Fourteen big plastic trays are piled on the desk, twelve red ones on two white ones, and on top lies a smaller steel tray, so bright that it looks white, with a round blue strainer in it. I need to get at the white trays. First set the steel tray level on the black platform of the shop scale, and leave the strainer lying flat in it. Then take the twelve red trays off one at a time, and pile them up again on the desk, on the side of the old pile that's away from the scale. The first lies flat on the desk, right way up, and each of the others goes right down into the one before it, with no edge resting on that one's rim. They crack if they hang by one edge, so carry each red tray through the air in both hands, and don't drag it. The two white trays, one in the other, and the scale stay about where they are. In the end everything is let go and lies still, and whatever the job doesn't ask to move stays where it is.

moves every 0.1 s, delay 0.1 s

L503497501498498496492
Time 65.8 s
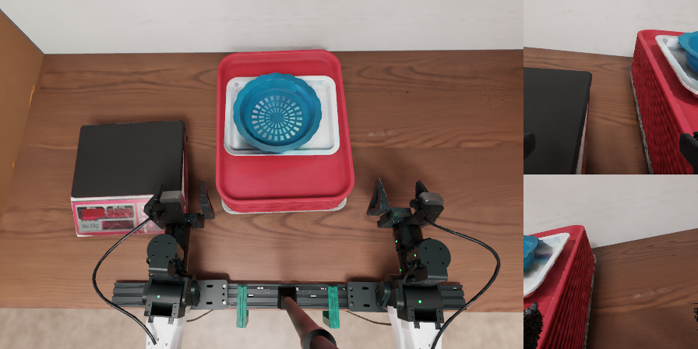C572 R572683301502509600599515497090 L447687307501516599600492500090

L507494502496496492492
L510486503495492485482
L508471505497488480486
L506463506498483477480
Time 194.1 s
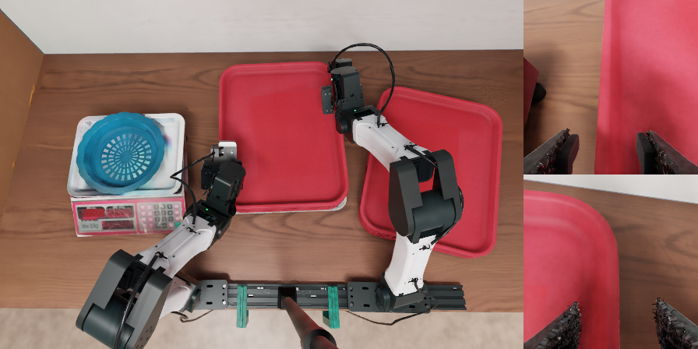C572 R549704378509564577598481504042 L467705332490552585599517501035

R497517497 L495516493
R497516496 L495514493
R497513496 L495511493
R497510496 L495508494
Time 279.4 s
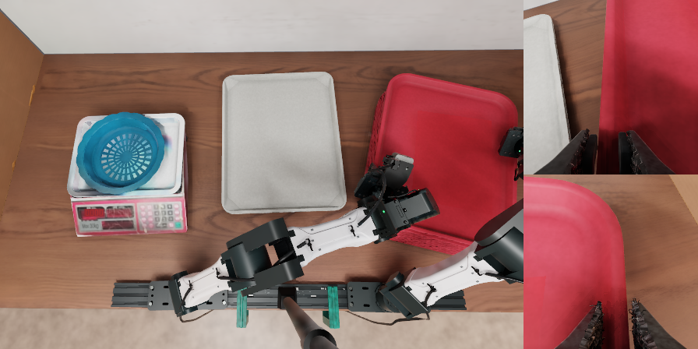C572 R659698339532564570594483472014 L567697320516554583595515471013

R500501498 L501517500
R500501497 L501515499
R500501497 L501514499
R500500497 L501513499
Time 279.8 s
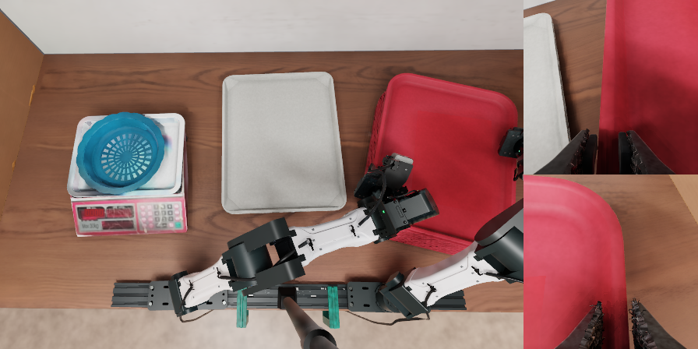C572 R659699339532564570594482472014 L567698320516554583595516472013

R500500498 L501511499
R500499498 L501509499
R501499498 L501508499
R501498498 L502507499
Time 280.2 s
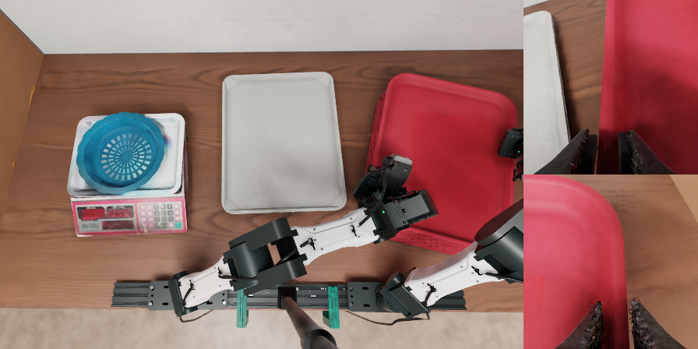C572 R659699339533564570594482472014 L566700320515554583594517472013

R501498498 L502507499
R501498499 L502506499
R500498499 L502505499
R500498499 L502505499
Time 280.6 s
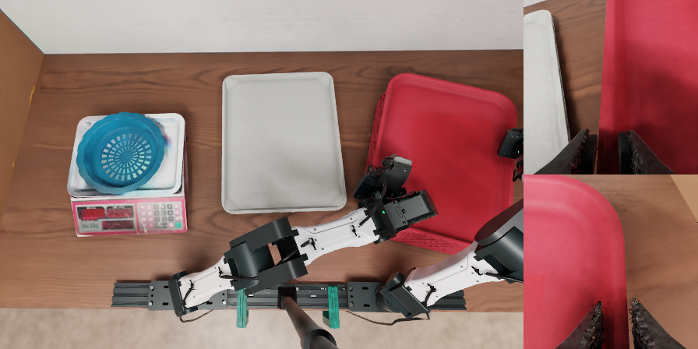C572 R659699339533564570594482472014 L566700320515554583594517472013

R504493501502500499506 L500503498500499500507
R508489504504501498500 L500502498
R508489504504501498520 L500502498500499500520
R506489504504500499519 L500502498500499500520
R505490505504500499510 L500501498500499499511
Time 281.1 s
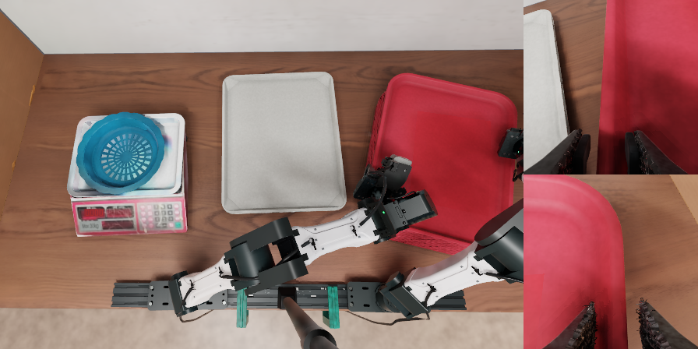C572 R659699339533564569594481472027 L566701320514554583594518472026

R504489506505501500500 L500500498
R504489506505501500500 L501500497
R504489506505501500500 L501500498
R503483504504501501500 L500492498
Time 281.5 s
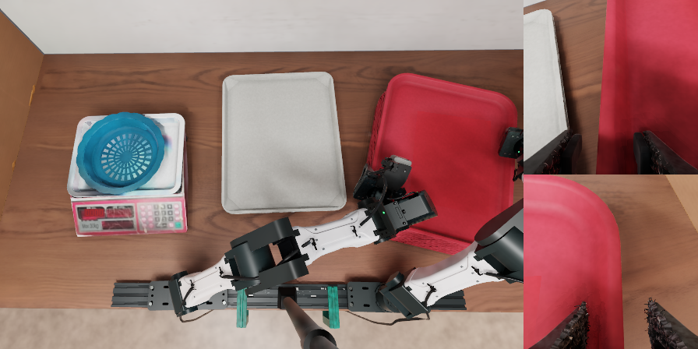C572 R660699339534563570594480472032 L566701320514554583594518472032

R502477504503501501500 L499484499
R502460503503500500500 L499467500
R503442504505500499500 L500449501
R502435500506500497509 L496442502501500495509
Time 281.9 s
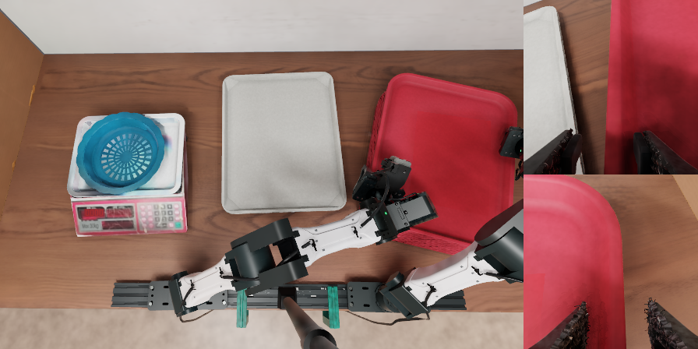C572 R659698339532567567595483472032 L564700319511556582594523473032

R500432496508500495509 L492438502502500492509
R498439490508500495527 L484442502502500491527
R497449487507500496523 L481447503502500491523
R497458488506500496510 L478459502501501494511
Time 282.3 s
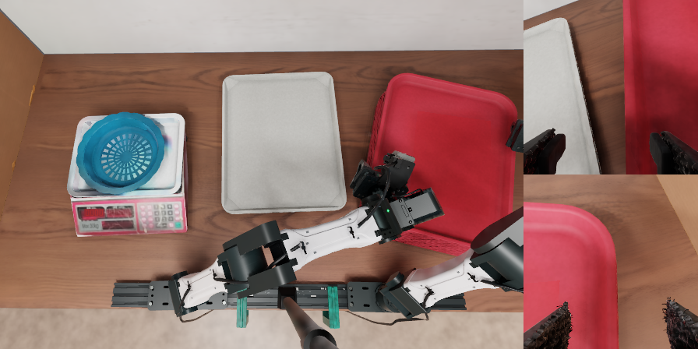C572 R658686337532565568594483472058 L562690318512555583594521473057

R496465489505500497500 L480471503500501496500
R495471490504499498500 L482477504500501497500
R494476490503499498500 L484477506500501497500
R495478490503499498500 L486476506500501496500
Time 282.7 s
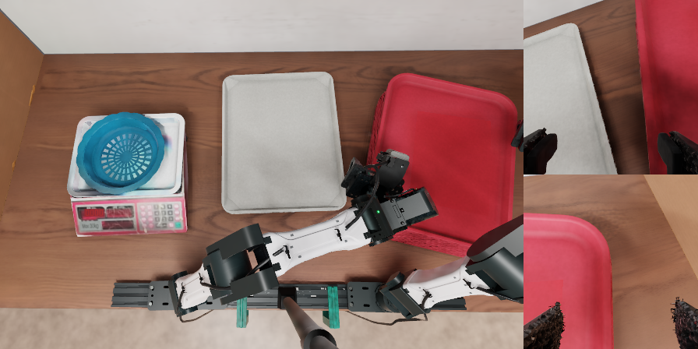C572 R658681334533564569594483471063 L557686317512555583594521473062

R494479490503499498500 L486475505500500495500
R494480490503499498500 L486475505500500495500
R494482490503499498500 L487475505500500496500
R495483491502499498500 L488477505500501496500
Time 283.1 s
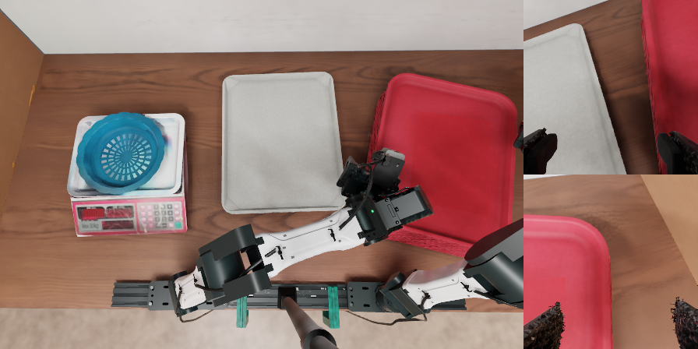C572 R657678332534563570594482471063 L555684317512554583594520473062

R495485493 L490479505500501496500
R496485494502499498500 L492481505500501496500
R496485495503499498500 L494481505500500496500
R496485495503499498500 L494481505500500496500
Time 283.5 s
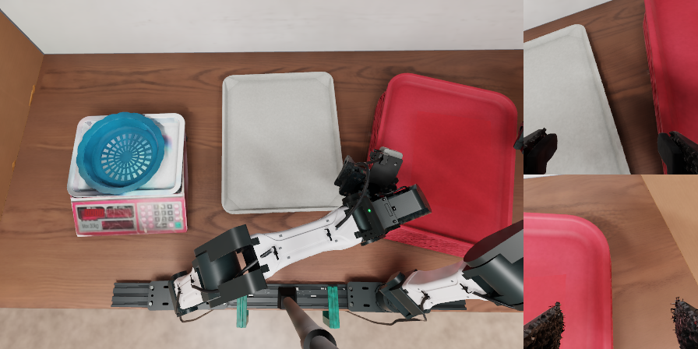C572 R657678332534563570594482471063 L554683317513555583594520472062

R496485495503499498500 L494481505500500496500
R498486497 L494483504501500496500
R499492498 L497488502
L499497500
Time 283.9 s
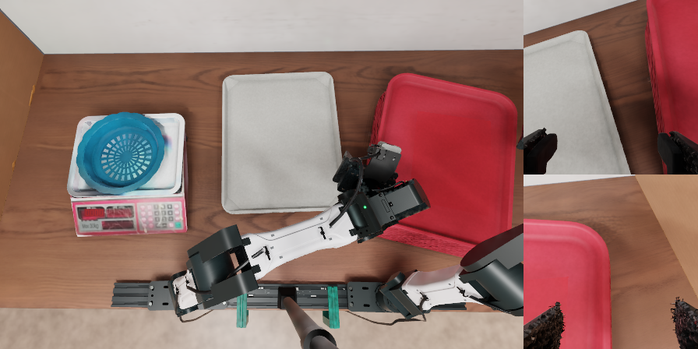C572 R656674331534561572594481471063 L552678318514554583595517473062

L500503500
R500502500 L500504500
L500503500
L501502500
